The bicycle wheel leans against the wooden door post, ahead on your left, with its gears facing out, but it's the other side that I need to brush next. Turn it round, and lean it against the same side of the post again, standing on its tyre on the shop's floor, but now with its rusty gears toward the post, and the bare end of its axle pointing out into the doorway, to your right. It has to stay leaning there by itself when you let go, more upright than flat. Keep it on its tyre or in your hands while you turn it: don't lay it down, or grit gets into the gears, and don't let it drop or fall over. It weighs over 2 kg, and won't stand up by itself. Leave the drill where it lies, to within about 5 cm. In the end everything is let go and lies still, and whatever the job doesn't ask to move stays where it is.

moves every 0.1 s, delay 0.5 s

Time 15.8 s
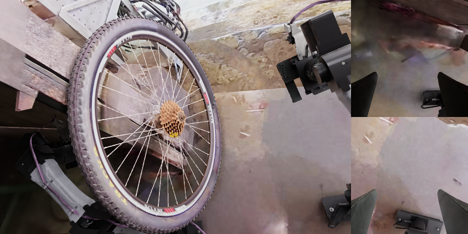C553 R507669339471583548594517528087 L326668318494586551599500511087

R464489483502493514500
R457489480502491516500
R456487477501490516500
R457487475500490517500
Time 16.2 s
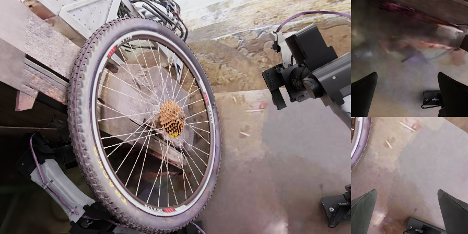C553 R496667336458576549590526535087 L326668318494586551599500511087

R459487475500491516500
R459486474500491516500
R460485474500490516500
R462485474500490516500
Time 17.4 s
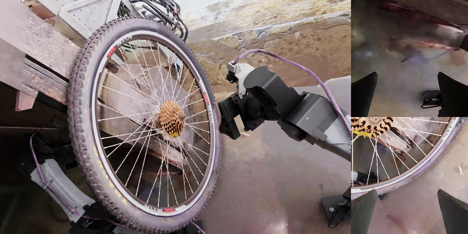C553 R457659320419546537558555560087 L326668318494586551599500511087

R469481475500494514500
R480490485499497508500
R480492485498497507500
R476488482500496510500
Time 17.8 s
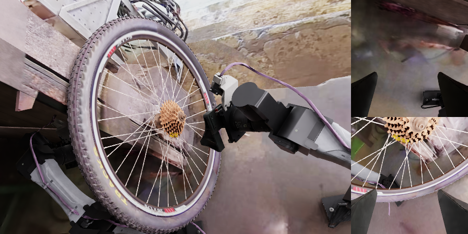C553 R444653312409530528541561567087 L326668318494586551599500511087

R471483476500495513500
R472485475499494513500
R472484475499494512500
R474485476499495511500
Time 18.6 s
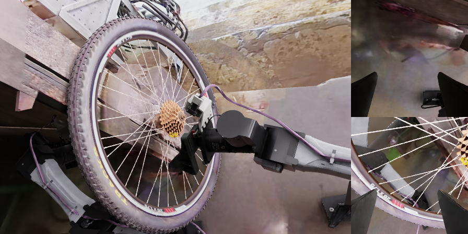C553 R426641297401500514511566574087 L326668318494586551599500511087

R479448471498495519500
R488451479498497516500
R496463490498499511500
R500473496499500508500
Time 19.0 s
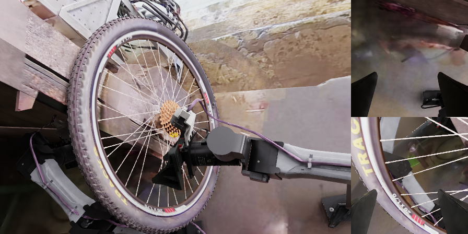C553 R416635286401484505493566575087 L326668318494586551599500511087

R501480499499501506500
R502481498500501505500
R502481498500500505500
R502481498500500505500
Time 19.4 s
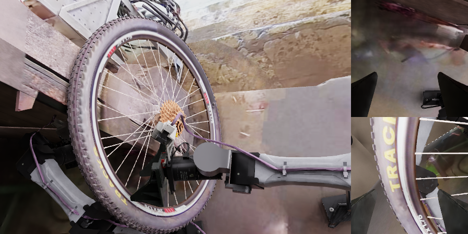C553 R408625277405468498477565573087 L326668318494586551599500511087

R503481498500500505500
R503481498500500505500
R503481498500500505500
R503481498500500505500
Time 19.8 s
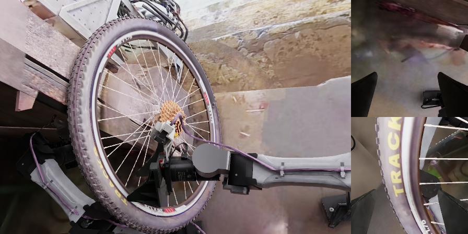C553 R407624277406467499476565572087 L326668318494586551599500511087

R503481498500500505500
R503484497500500504500
R501491498
R500497499
hold
R500498500
hold
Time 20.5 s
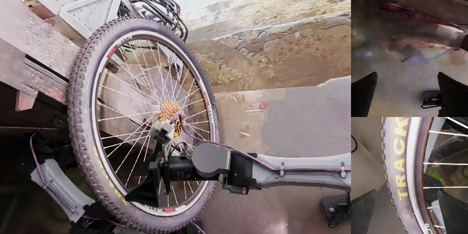C553 R407621276407464499474564572087 L326668318494586551599500511087

hold
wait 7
R495499498
R489498497501500500500
R479499494502500500500
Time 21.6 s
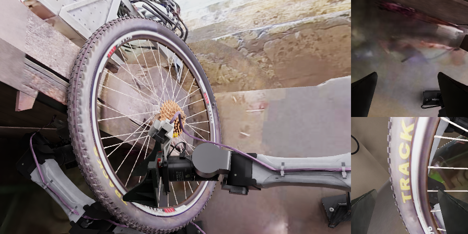C553 R408619276407463499474564572087 L326668318494586551599500511087

R474501493
R479503495503501499500
R482502497503501499500
R485498499503502499500
R485497499
R486500499502502498500
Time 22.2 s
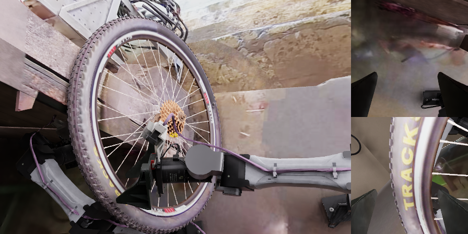C553 R402618274408462498472564572087 L326668318494586551599500511087

R488503500
R489504500
R490503500
R490503500
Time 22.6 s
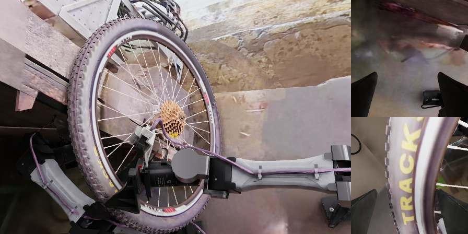C553 R397617273408461497471563572087 L326668318494586551599500511087

R490503500
R493504500
R495506500
R497506500
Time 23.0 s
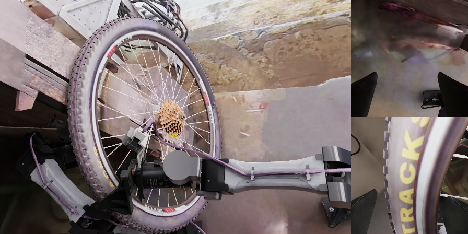C553 R393615273408461498472563573087 L326668318494586551599500511087

R497506501
R497506501502501498460
R497506501502501498460
R499503498502499499460
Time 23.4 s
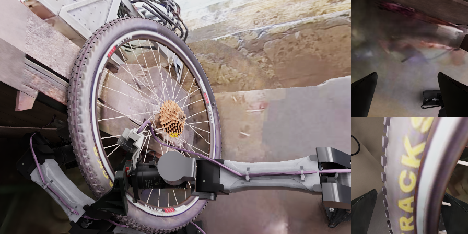C553 R391615272408461498472563573087 L326668318494586551599500511087

R501501496502498499460
R501501496502498499460
R501501496502498500460
R501501496
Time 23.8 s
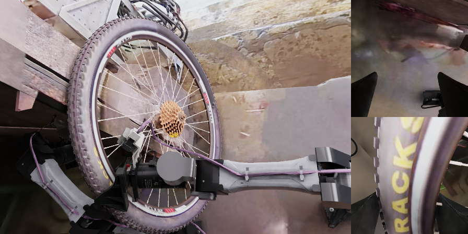C553 R390616274407462501475564573066 L326668318494586551599500511087

R501501496
R501501496
R501501496
R501501496
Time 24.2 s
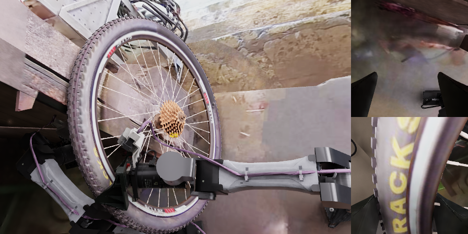C553 R390616274407462501475564573066 L326668318494586551599500511087

R501501496
R501501496
R501501496
R501501496
R501502496
R501502496
R504502494 L499501501501499498500
R507503492503499501490 L497502501503498496500
R516503491505502503490 L495504502506497492500
R524503491506506505490 L493506503510495488500
R524501496506513506490 L495504502511495486500
R520499504505519508490 L500502501512496486500
R513495516502524508490 L505498500512497488500
R511489533499527508490 L508496497512497489500
R515480551494528510490 L513490495511498492500
R518474562492529511490 L516485493511499495500
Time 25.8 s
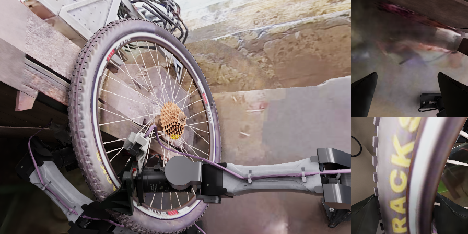C553 R394616271410457499470561574066 L324670317497584554599493515087

R517478554492524509490 L515483495510500498500
R521479551491521508490 L516484495509500499500
R522480547492517507490 L517486495509500498500
R522481545492515507490 L516488495508500498500
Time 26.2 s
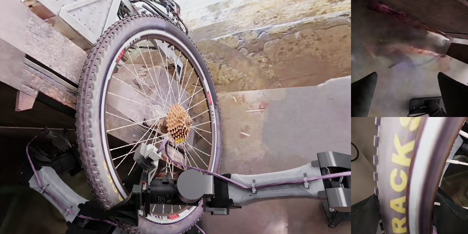C553 R396617268414450506473556579066 L323674316506580559596479520087

R529478553490515508490 L517487494508500499500
R535476558489516509490 L519487494507501499500
R535477557489515508490 L519487494507501499500
R539478557488515509490 L521487494507501499500
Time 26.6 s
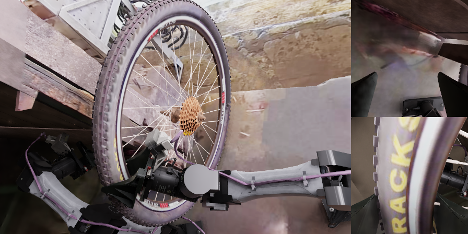C553 R399611280422442524482558580066 L327673314509577563594474519087

R540480554488514508490 L524488493507502499500
R536484545490512507490 L522488493507502499500
R536487540490509507490 L525488494507503499500
R536488536491506506490 L527489494507503499500
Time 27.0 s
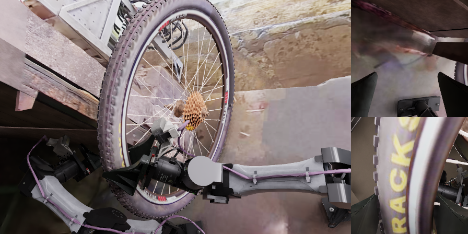C553 R403607288427439531482561578066 L331672312510575566594471518087

R532490529492503505490 L526490494506503499500
R535489533492503506490 L528489495506504499500
R537489536491503507490 L530490495507505499500
R534491533491502506490 L529491496506505498500
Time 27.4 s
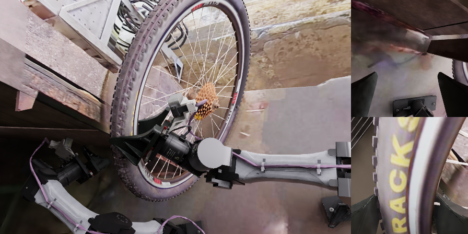C553 R413600303437437545486566573066 L337671310512572568594469516087

R535492533491502506490 L530490496507505499500
R535493532491501506490 L531491496507506498500
R531495527492500505490 L529491496507506498500
R531495528492499505490 L530491497507506498500
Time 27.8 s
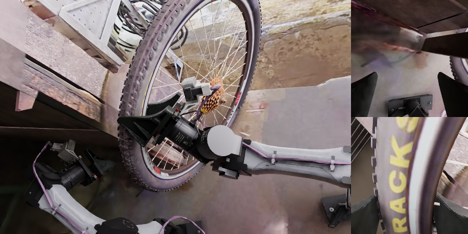C553 R421597312442436550484570570065 L343670307514570570594468514087

R531495528493498505490 L532491497508507499500
R527496523494496504490 L529491497508506499500
R528495527493496505490 L529490496508506499500
R528496529492497505490 L528491497508507498500
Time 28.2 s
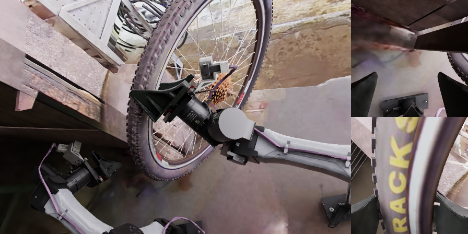C553 R431593322448436557481573565065 L350670305517568571594467509087

R527496529492497505490 L527492498508507498500
R518498522493498504490 L520492499507505498500
R514499520494498503490 L519492499506505498500
R511500518494498502490 L518492499506505498500
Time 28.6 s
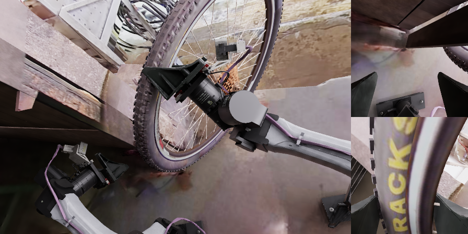C553 R441590332450437560476576561065 L359669304522565573594466501087

R511500519494498502490 L518493499506505498500
R510500518494498502490 L517493498506504499500
R508500515494498502490 L516493499506504499500
R506500513495498501490 L514492499506503499500
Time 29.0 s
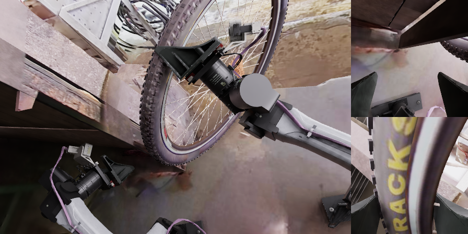C553 R447588338452438562473577557065 L364668303526562574594465496087

R505500512495498501490 L513492500506503498500
R504500512495498501490 L513493500506504498500
R505499512495498501490 L513493500505504499500
R504500511496499501490 L511493500505503499500
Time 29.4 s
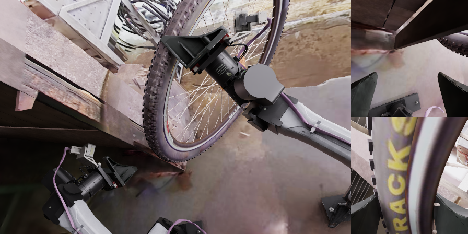C553 R451587342452438562470578555065 L368668302529560574593465492087

R503500508496499501490 L509493500505502499500
R501501506496499501490 L507494500504502499500
R501501506496500501490 L507494500504502499500
R501501506496500501490 L506494500504502499500
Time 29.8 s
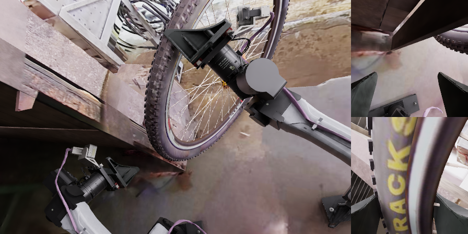C553 R453587344452439563469579553065 L370668302531559575593464490087

R501501506496500501490 L506494500504502499500
R501501507496500501490 L506494500504502499500
R502501507496500501490 L506494500504502499500
R501502507496500501490 L506494500503502500500
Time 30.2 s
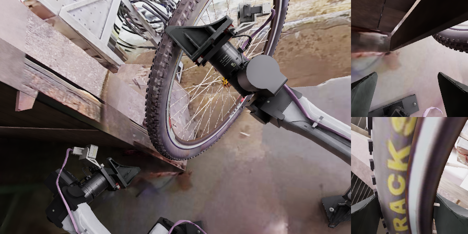C553 R453587345452439563468579552065 L371667302532558575593464489087

R501502507496500501490 L506495500503502500500
R501502507496500500490 L505495500503501500500
R501502507496500500490 L505495500503501500500
R501502506496500501490 L505495500503501500500
R501501506496500501490 L505495500503501500500
R501502507496500501490 L505495500503501500500
R502502507496500501490 L504495500503501500500
R501502507496500500490 L504495500503501500500
R501502507496500500490 L504495500504502500500
R501501506496500501490 L504495500504501500500
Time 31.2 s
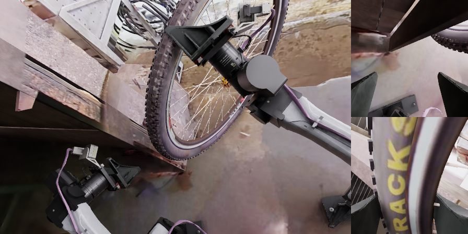C553 R453587345452439563468579552065 L372667302532557575592464488087

R501501506496500501490 L505495500503502500500
R501501506496500501490 L505495500503502500500
R502501507496500501490 L505494500504502500500
R502501507496500501490 L504494500504501500500
R502501507496500501490 L504494500504502500500
R501501507496500501490 L505494500504502500500
R501501506496500501490 L505494500504502500500
R502501505497500501490 L505495500503502500500
R502501505497500501490 L505495500504502500500
R502501504497500501490 L505494500504502500500
R503501505497498501490 L510492498505503500500
R504501506497497501490 L516489497506504501500
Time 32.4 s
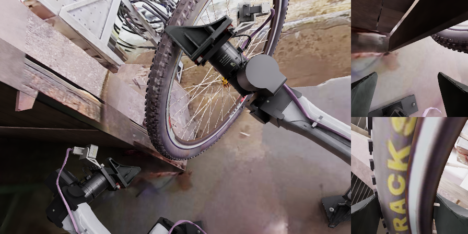C553 R453587346452439563469579552065 L372667302532557575592463488087

R506500508496492500490 L529483493509508501500
R507500509496487500490 L539478490512511500500
R504500505497488500490 L531481492510509499500
R499499505497484498490 L532480492511512498500
R495499508497480497490 L536479492512515498500
R489497508497475495490 L541475491515519498500
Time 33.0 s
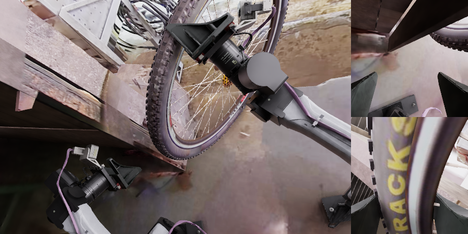C553 R454587347451439563467579551065 L374667301533557575592465486087

R485499507497473494490 L542472489516521497500
R480499503498472493490 L540471490516521496500
R477499499498472492490 L537469491517521496500
R474500496498473492490 L535467491517521496500
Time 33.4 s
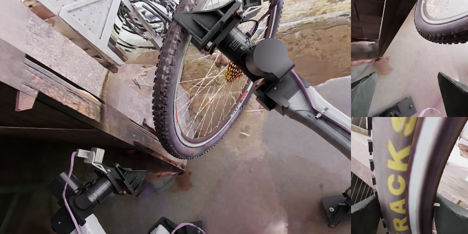C553 R458586352446441560463581546065 L383662299541550576591468472087

R473500491499473491490 L534466490517521496500
R472502484500473491490 L533464490518520497500
R473502479501474490490 L531462489518520497500
R474504469503475490490 L529461488517518496500
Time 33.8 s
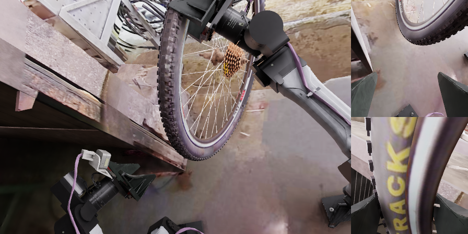C553 R453585359430446547458584534065 L396654297559537572581476446087

R475506461505476490490 L528460490518518496500
R482508452506477491490 L526460489517516496500
R489509447508479492490 L524463488516515496500
R495509456506484494490 L518470489512511497500
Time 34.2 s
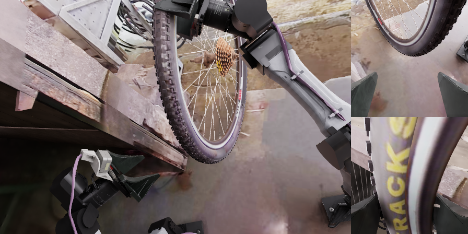C553 R445585360418452531458587524065 L405647297572526564569486429087

R503509458506487495490 L516471490512510497500
R509509459507490497490 L516469492514510497500
R511507466506493498490 L515471493513509497500
R516507468506495499490 L515472494512509497500
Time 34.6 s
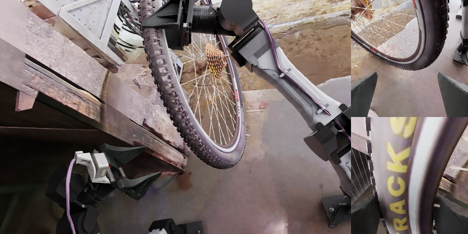C553 R437586350410457509460589519065 L413635297583512554554501416087

R520507467506496501490 L516471497513509497500
R520506471506498501490 L514473497512508497500
R521506471506499502490 L514472497512507496500
R524506469506499503490 L515469496514507495500
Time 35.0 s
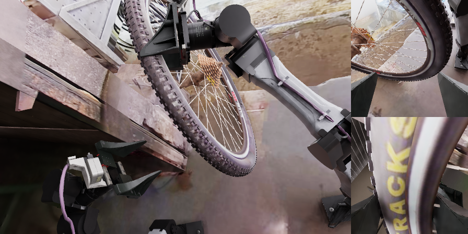C553 R435590334408462489460590520065 L419627297589502545544514412087

R524505473505500503490 L513472496513506496500
R525506471506499503490 L513473499512505495500
R527508468507499503490 L515471502514505494500
R525508470506499503490 L513473501512505494500
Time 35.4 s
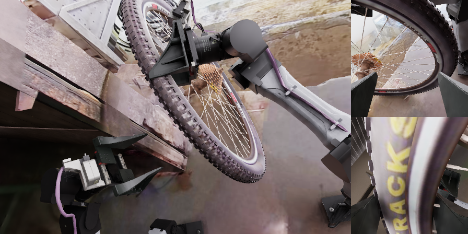C553 R439593322410463478458588522065 L424619297594493535535526410087

R525509470506499503490 L513475502512504494500
R527510468507499504490 L515474502513505494500
R526509471506500503490 L513476501511504494500
R526510471506501504490 L513476502511504494500
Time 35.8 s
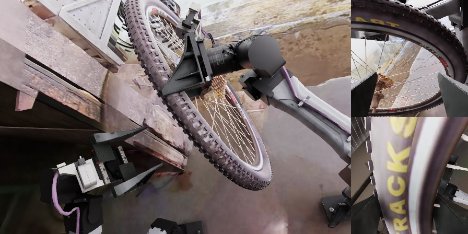C553 R446595312412461473454585527065 L430611296596484524528539412087

R528510470506502505490 L514473502513505493500
R526509472506502505490 L512473500513504493500
R526510472506503505490 L511472498513505493500
R527510470506504506490 L512471499514505493500
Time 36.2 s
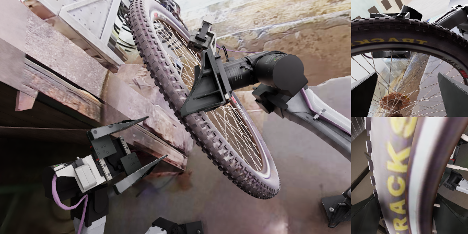C553 R454598300415460466450580531065 L436604298596475511523552418087

R525510471505504506490 L511475499513505494500
R524512470506504506490 L512479501513506495500
R523513467506504506490 L512478500515507495500
R521512470505504506490 L510480499513507496500
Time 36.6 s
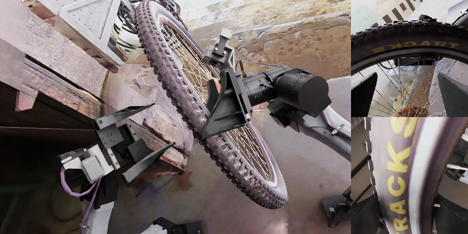C553 R461602292417459463446577536065 L442600301595470503521560423087

R518513469506507507490 L511483504514507497500
R516513469505508507490 L511482507517507496500
R514513471505510508490 L510486514519506497500
R510510477504511509490 L510492521519505499500
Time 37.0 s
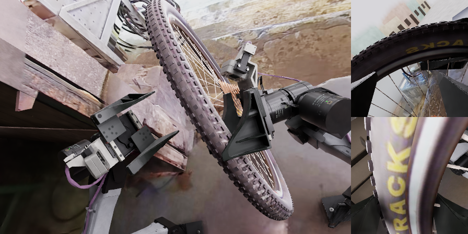C553 R469606280418457462443570544065 L447592304592463490522572434087

R504505486502512509490 L505497529518502499500
R500501492500514510490 L500500535518500499500
R497498501498514509490 L497500526512499500500
R495496507497514508490 L495502523508498500500
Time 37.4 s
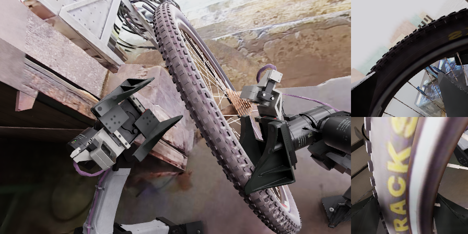C553 R474612269418458460442564550066 L451588307590461478522582448087

R495493510496514508490 L492498518509498498500
R496492510496514508490 L491496518509497497500
R497493510496513507490 L493500519505497498500
R497495511497512506490 L494500516505498498500
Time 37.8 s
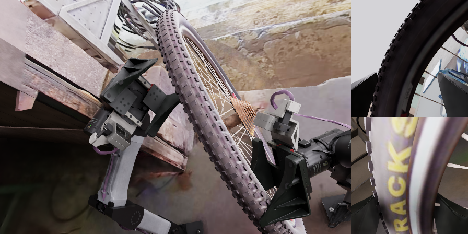C553 R476617258419459458442558556066 L453588317588465467525592468087

R497495512497511506490 L493497510505498498500
R498496511497511505490 L493497508503498498500
R498496510497510505490 L493497506503498498500
R499497509498509504490 L493496506504498497500
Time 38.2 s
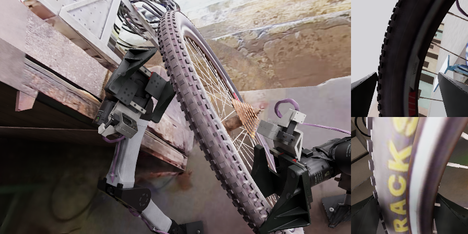C553 R475618256418457461442557559066 L452590325588467466527594479087

R499497509498509504490 L494497508504499497500
R499497508498508504490 L494497509503499497500
R499497509498508504490 L494498508501499497500
R499497509498508504490 L494496504
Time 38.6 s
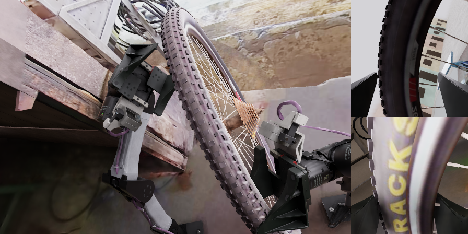C553 R475617256418456464443556560066 L452591328588468466528595483087

R500497509498508504490 L494493500
R500497509498507504490 L495493500
R500497509498507503490 L495493500
R500497509498507503490 L495493500
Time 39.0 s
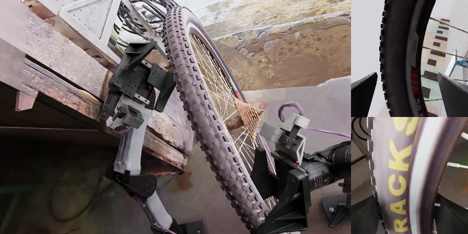C553 R474618256418456465444556561066 L451591331588468465530595488087

R501497509498507504490 L495493500
R501497509498507503490 L495493500
R500497509498507503490 L495494500
R500497509498507503490 L497496501
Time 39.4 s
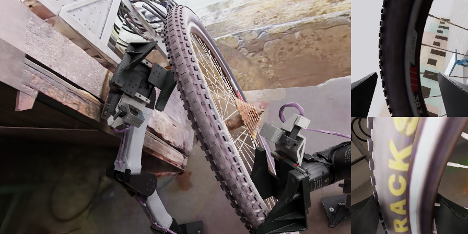C553 R474618256417455465444556561066 L451592331588468465530595488087

R500497509498507503490 L498498501
R500497509498507503490
R500497509498507503490
R501497508498507503490
R500497508498506503490
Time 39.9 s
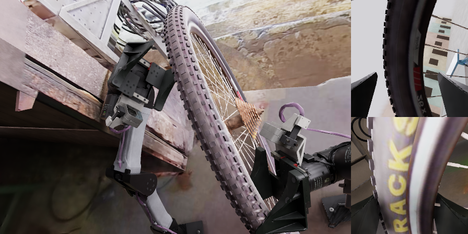C553 R474618256417455465444556561066 L450591331588467466531594489087

R499498508498506502490
R499498506499504502490
R500498504499503502490
R501498503
